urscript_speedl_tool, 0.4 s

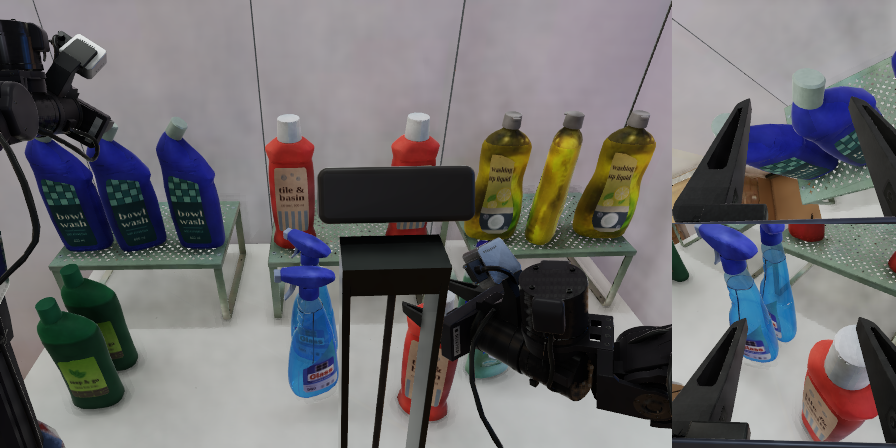R 121 404 433, -58 23 78, 80 0 60, 69. L -376 248 673, -8 33 94, 84 52 -11, 63. Camera 692, 0 56 83, 100 0 0

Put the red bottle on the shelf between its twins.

speedl(in_tool([-0.021, 0.047, -0.047, -0.12, 0.03, 0.02]), a=5) # right
rq_move(72) # right
speedl(in_tool([0.000, 0.000, 0.000, 0.00, 0.00, 0.00]), a=5) # left
rq_move(87) # left
